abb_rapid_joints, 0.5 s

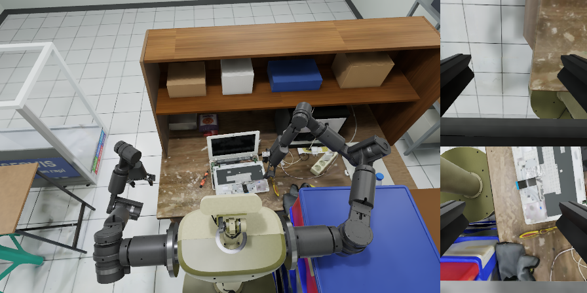R joints -2 63 27 -86 98 104 -20, 377 -193 285, -7 28 -96, 99 -12 -11, 78. L joints -125 -78 111 -111 -34 138 -39, 403 423 145, -3 -1 -100, 3 -100 0, 78. Camera -192 29 1349, 56 -1 -83, -5 -100 -2
T_ROB_R: MoveAbsJ [-2.3,62.8,26.9,-85.9,98.4,103.6,-20.1], vmax, fine, tool0;
T_ROB_R: g_MoveTo 77.6;
T_ROB_L: MoveAbsJ [-125.4,-78.4,111.2,-110.6,-34.1,138.2,-39.4], vmax, fine, tool0;
T_ROB_L: g_MoveTo 77.6;

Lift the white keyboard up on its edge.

T_ROB_R: MoveAbsJ [12.8,74.7,2.6,-70.7,115.0,86.6,-34.9], vmax, fine, tool0;
